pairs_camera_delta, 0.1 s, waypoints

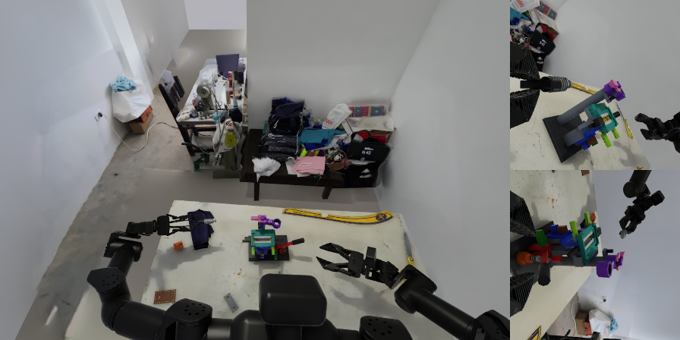R 263 339 1036, -87 -15 47, 44 -69 58, 43. L -248 227 1102, 95 -3 31, 7 99 -14, 10. Camera 1182, 1 -63 -77

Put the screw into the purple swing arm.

R: position x=+0 y=+0 z=+0 rotation rx=+0.2 ry=+0.0 rz=+0.3 grip=+1 | L: position x=+85 y=-22 z=-41 rotation rx=+16.4 ry=+7.0 rz=+19.4 grip=-10
